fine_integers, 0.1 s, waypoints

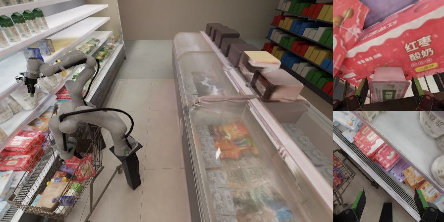R 355 -451 596, 48 -1 -88, 0 -100 1, 87. L 290 84 103, -32 -6 -94, 21 -98 -1, 78. Camera 408 1348 1426, -57 -54 -62, -69 72 0
35458,-45118,59635,30376,8,7680,8733,28989,8444,10290,30598,3204,-5190,7815

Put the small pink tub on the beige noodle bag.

35459,-45119,59639,30375,6,7681,8736,29311,8555,10258,30604,2848,-4844,7809
